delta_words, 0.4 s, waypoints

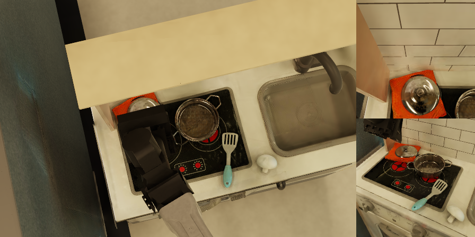R -66 1342 213, -19 67 72, 97 1 25, 51. Camera 1438, 0 98 18, 100 0 0

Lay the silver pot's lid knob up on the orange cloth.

R right 7 up 3 near 9 tipaway 1 cw 1 tipright 1 open 1
